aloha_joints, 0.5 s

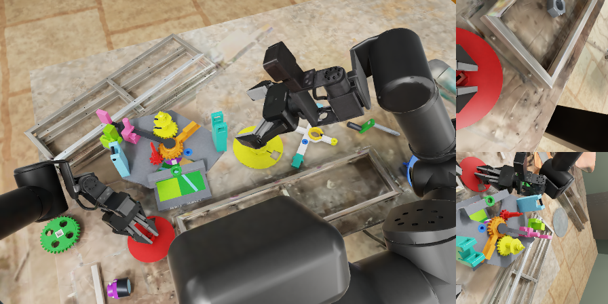R joints -38 -49 0 -135 -96 85 -8, 389 -123 327, 45 68 -58, 84 -55 1, 105. L joints 90 145 42 -72 38 -44 -59, 329 141 26, -54 -44 -72, -62 79 -1, 18. Camera 12 44 877, 48 -18 -86, -35 -94 0
[1.572, 2.522, 0.735, -1.256, 0.656, -0.766, -1.026, 0.16, -0.658, -0.847, 0.007, -2.357, -1.677, 1.492, -0.131, 0.99]

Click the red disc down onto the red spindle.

[1.335, 2.335, 0.677, -1.601, 0.694, -0.564, -0.976, 0.00, -0.658, -0.847, 0.007, -2.357, -1.677, 1.492, -0.131, 1.00]
